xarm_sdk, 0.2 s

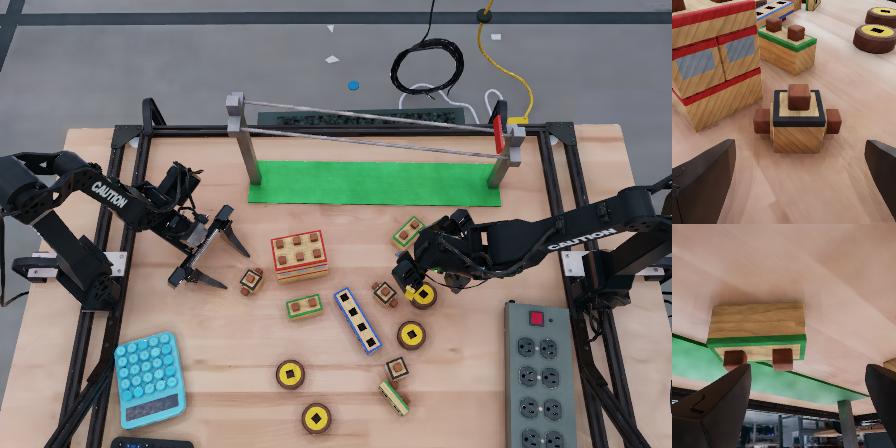R 82 -124 64, 46 47 -75, -69 72 4, 62. L 48 213 30, -48 -79 -38, -86 51 1, 70. Camera -304 2 1023, 41 1 -91, 0 -100 -1
right.set_servo_cartesian([82.3, -124.2, 64.0, 177.1, 41.1, -138.3])
right.set_gripper_position(656)
left.set_servo_cartesian([47.8, 213.1, 29.8, 179.1, -67.8, -120.0])
left.set_gripper_position(745)

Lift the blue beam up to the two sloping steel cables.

right.set_servo_cartesian([58.7, -102.7, 76.0, 175.0, 36.6, -140.4])
right.set_gripper_position(539)
left.set_servo_cartesian([47.8, 213.1, 29.9, 178.9, -67.9, -119.9])
left.set_gripper_position(744)
